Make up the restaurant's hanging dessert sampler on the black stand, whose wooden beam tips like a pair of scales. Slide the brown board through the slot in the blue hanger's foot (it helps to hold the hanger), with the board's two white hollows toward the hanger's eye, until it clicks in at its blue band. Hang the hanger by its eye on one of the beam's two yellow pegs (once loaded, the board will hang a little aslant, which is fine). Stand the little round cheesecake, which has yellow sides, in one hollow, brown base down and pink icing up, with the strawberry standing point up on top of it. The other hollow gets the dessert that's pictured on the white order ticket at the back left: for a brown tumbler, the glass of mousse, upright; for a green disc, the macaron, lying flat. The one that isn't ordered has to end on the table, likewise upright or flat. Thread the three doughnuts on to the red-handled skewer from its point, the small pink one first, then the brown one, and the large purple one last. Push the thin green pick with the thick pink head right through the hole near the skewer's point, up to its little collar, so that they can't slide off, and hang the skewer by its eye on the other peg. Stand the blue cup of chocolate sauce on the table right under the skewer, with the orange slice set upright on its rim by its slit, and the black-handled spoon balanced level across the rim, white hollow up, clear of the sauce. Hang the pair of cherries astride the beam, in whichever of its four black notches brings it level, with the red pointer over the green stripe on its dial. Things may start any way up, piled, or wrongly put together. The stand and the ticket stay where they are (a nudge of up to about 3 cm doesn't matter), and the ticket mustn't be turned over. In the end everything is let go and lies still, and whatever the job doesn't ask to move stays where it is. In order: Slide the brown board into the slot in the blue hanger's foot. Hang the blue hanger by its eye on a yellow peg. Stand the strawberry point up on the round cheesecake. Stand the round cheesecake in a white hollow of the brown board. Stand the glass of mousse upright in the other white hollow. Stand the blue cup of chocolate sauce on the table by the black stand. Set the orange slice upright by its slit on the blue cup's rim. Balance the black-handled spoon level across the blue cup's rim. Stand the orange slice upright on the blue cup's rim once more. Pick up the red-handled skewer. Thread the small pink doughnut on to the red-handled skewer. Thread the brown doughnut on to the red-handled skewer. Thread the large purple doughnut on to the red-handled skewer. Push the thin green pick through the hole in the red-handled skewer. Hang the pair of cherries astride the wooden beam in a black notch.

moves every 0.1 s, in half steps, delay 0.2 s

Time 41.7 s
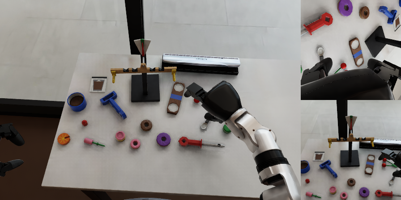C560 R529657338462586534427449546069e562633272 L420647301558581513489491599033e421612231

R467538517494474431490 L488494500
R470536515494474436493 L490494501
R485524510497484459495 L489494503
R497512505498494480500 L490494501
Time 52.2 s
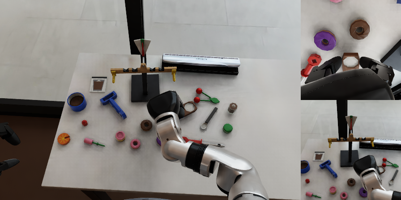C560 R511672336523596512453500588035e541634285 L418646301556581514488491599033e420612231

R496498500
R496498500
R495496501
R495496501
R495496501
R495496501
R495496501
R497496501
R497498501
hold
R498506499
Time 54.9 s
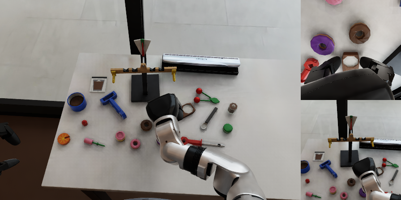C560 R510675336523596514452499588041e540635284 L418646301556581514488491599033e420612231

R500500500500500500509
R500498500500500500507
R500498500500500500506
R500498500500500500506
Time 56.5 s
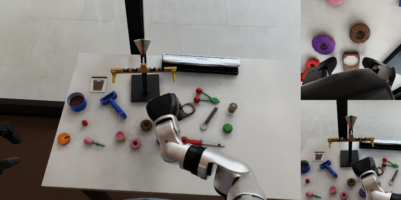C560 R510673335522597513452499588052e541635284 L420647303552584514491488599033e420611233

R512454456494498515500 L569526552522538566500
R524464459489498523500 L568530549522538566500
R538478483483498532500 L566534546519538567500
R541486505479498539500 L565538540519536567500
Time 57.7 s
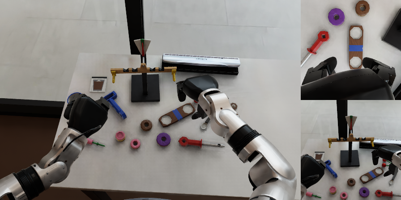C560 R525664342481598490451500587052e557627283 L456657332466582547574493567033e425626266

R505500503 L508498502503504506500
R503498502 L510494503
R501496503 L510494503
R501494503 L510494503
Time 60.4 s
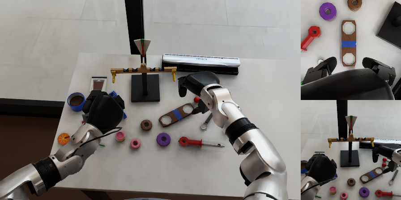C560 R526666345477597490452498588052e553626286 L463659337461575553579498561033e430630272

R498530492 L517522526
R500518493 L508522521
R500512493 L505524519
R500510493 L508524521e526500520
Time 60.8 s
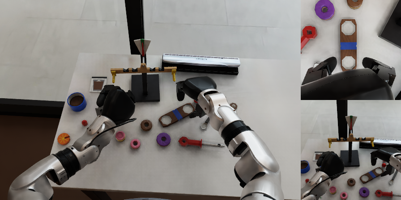C560 R525672345477597490453498588052e551628287 L470664345460575552579500561033e439635278

R500510493 L503518518e518496517
R500510493 L500516512
R500510493 L499518506
R500510493 L496516507
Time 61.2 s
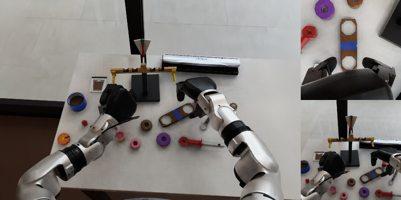C560 R525672345477597489453498588052e551628287 L471668348459574553579501561033e443635281

R500510493 L498514508
R499506497 L496516507
R499504497 L496512507
L497506505
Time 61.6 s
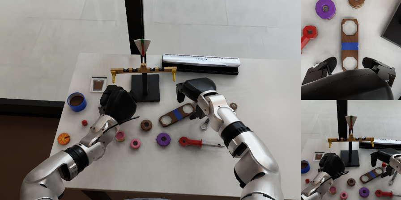C560 R525673344477597489452499588052e551628286 L470671349459574553579501561033e444636281

L500502504
hold
hold
L503498502
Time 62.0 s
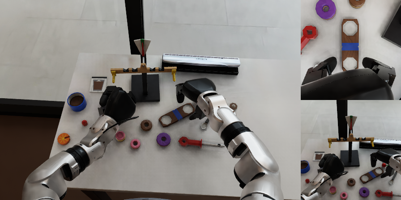C560 R525673344478597489452499588052e551628286 L470672349458574553579501561033e445636281

L503498502
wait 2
L502502501
L502506501
L502510501
L500512500
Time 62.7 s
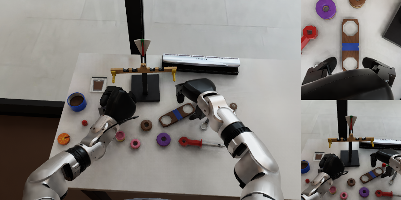C560 R525673344478597489452499588052e551628286 L470673349459574553579501561033e446636281

L498512499
L498514499
L500500500
L500500500500500500500
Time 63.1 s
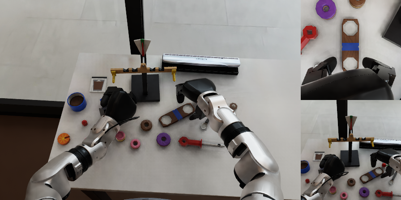C560 R525673344478597489452499588052e551628286 L470674350459574553579500561033e447637281

hold
hold
L499506497
L499508497
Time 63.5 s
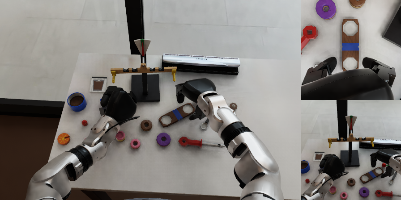C560 R525673344478597489452499588052e551628286 L470674350459574554579499561033e447637281

L498512496497500501500
L497514494
L500500500500500500500
hold
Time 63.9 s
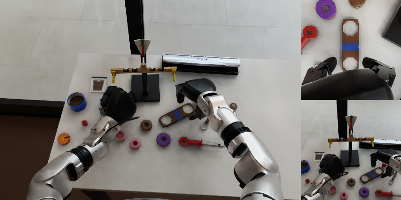C560 R525673344478597489452499588052e551628286 L470674350460573555579498561033e448637281

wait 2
R500504500
R500510500
R502514501
R502514501
R501508503
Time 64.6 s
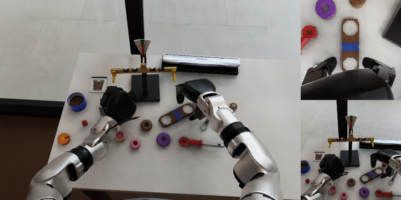C560 R525674344478597488452499588052e551628286 L470674350460573554579498561033e448637281

R500500500
R500500500500500500496
hold
hold
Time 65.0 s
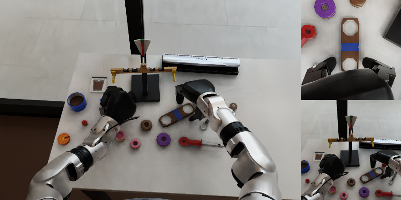C560 R525675344477597488451499587054e550628287 L470674350459574554579498561033e448637281

hold
R500502500500500500488 L500500500500500500484
R500502500500500500488 L500500500500500500484
R499500502502502501460 L501500498500500500473
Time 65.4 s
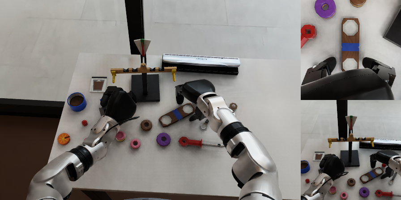C560 R525675344478597488451499587053e550628287 L470674350459574554579498561031e448637281

R499500502502502501460 L503500499500502500480
R499500502502502501460 L503500499500502500490
R498500499500500500467 L500502500500500500490
R498500499500500500467 L500500500500500500490
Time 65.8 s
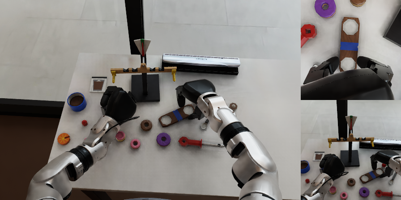C560 R525675344478597488451499587037e550628287 L470673350460574554579498561014e448637281

R497500501500500500467
hold
hold
hold
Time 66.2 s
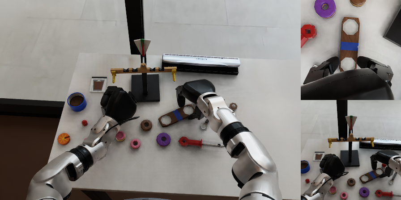C560 R525675344478597489451499587037e550628287 L470673350460574554579498561014e448637281

hold
Re508476514
Re511460520
R501506494
R499512490
R501506494
hold
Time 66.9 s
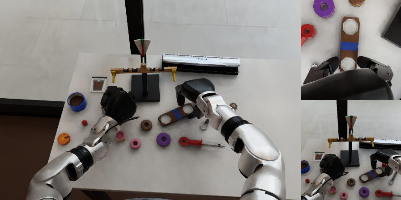C560 R525675345478597489451499587037e551624289 L470673350460574554579498561014e448637281

hold
hold
hold
hold
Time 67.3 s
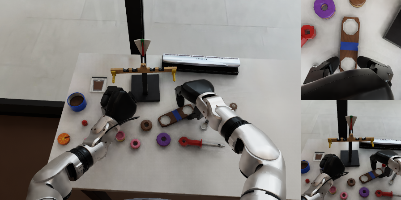C560 R525675344478597489451499587037e551624289 L470673350460574555579498561014e448637281

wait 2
L501474498
L502448497
L525436473490492494490
L556436452483484485490
L579444428469474477490
L583446419461466475490
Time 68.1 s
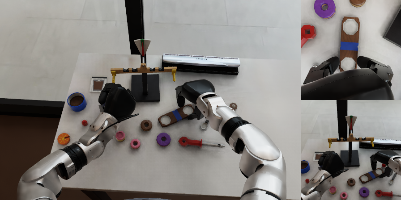C560 R525675344478597489451499587037e551624289 L471667347458577549576501565014e444635282

L573454423453458470490
L560460433448452467490
L546470446444448465490
L537474452441446466490
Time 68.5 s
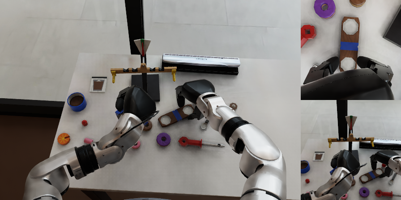C560 R525675344478597489451499587037e551624289 L485660334463591518562510578014e448635284

R502476501 L534476455441446466490
R503452499 L533478456440446467490
R520444477 L533480456441446466490
R532448458 L535482456441446466490
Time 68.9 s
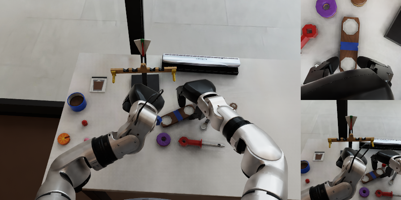C560 R526674344479597488452500588037e553623288 L492655324481595476540530587014e458634288

R540458433491504499490 L536480454440446467490
R532464419478508498490 L538480455440446467490
R505462424458518492490 L533488448435444469490
R487462435445526486490 L541500438430444466490
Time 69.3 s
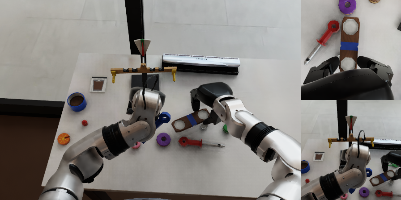C560 R535667335481597484455506589037e564617283 L498651318511583445522552583014e464629292

R472462444436532483490 L526496460433444468490
R477468445432534481490 L513496478436444467490
R477470445431536480490 L489504507444448469490
R480472444432536478490 L469512533449452472490
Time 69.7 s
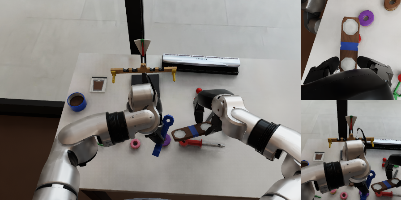C560 R534662324483590460467533588037e566612283 L503650309540556428512575565014e463619297

R483472446430538477490 L474508533471470483490
R485472447430538477490 L488500521487486490490
R483472453436536479490 L499496506e494484506
R486474457440534479490 Le493482508
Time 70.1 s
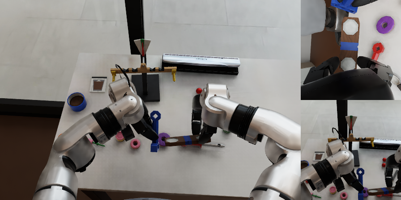C560 R529656313481564426492574567037e557608291 L500652311567525430510591541014e460623295

R494484475464522486490
R498492492484512491490
L501498503
R500496504 L501496505
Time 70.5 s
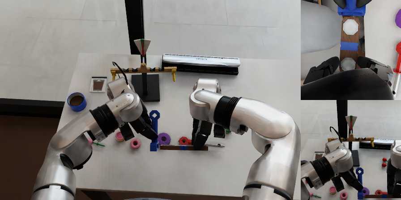C560 R527652306473542413508591541037e551605295 L500652311568523430510591541014e459622296

R499496506 L500498504
R499496506 L501498503
R499496506
R497496505
R497496505
R499496506
R499496506
R499496506
R497496505
R497496505
R498498503
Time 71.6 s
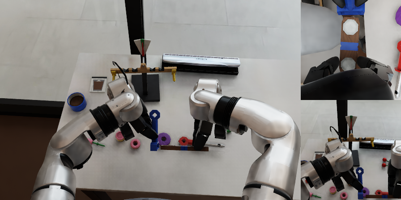C560 R527652306472541413511591539037e551605295 L500652312568524431510591541014e459621296

hold
R500498504
hold
hold
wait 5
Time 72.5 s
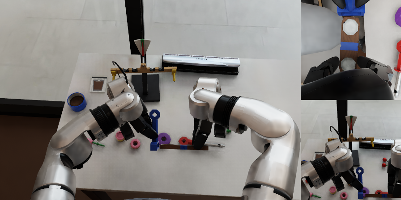C560 R527652306472542413511591540037e551605296 L500652312568524431510591541014e459621296

hold
R495500501501496503490
R488500505500494504490
R488500505500496504490
R488500505
R487498502
